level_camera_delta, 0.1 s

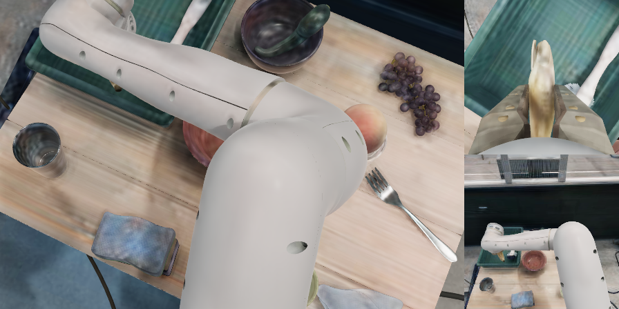R -199 996 531, -5 94 33, 99 0 16, 30. Camera 1101, 0 95 32, 100 0 0

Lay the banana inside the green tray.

R496520527501511500470
